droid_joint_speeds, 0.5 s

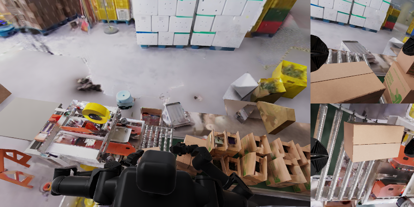R joints -5 -55 30 -138 17 35 58, 347 -108 368, 25 53 -81, 92 12 37, 0. L joints -7 77 -69 -142 -22 33 19, 316 131 349, 76 -51 -41, -52 -9 -85, 0. Camera -78 -1 1472, 63 4 -78, 8 -100 1

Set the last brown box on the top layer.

[-0.13, 0.26, 0.40, 0.30, 0.27, -0.12, -0.11, 1.00, 0.12, 0.03, -0.06, 0.30, 0.01, -0.21, 0.35, 1.00]
